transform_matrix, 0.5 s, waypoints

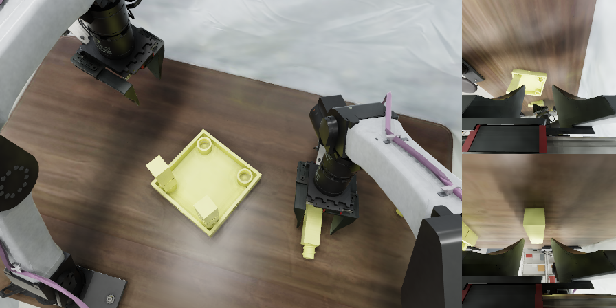R 237 -142 37, -27 -2 -96, 7 -100 0, 62. L 362 228 177, 3 13 -99, 97 -26 -1, 62. Camera 83 -15 683, 36 10 -93, 27 -96 0
right matrix: 0.960 0.066 -0.272 0.237 0.062 -0.998 -0.022 -0.142 -0.273 0.004 -0.962 0.037; gripper: 0.062
left matrix: 0.258 0.966 0.029 0.362 0.956 -0.260 0.133 0.228 0.136 -0.007 -0.991 0.177; gripper: 0.062

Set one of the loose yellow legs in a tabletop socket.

right matrix: 0.958 0.078 -0.276 0.235 0.076 -0.997 -0.018 -0.142 -0.277 -0.004 -0.961 0.015; gripper: 0.022
left matrix: 0.258 0.966 0.030 0.362 0.956 -0.260 0.133 0.228 0.136 -0.006 -0.991 0.177
